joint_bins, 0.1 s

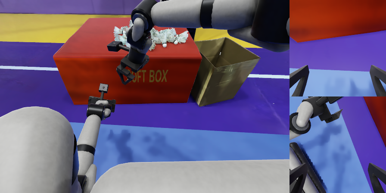R joints -87 3 -78 -67 76 58 -16, 525 107 531, 13 28 -95, 89 -46 -1, 89. L joints 5 14 0 -98 -1 39 0, 599 279 285, 77 13 -63, -2 -97 -22, 89. Torso joints 162. Base. Camera 61 59 891, 69 -2 -72, -2 -100 0

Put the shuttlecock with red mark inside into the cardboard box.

123 127 123 129 132 128 127 254 128 128 128 128 128 128 128 253 128 128 128 128
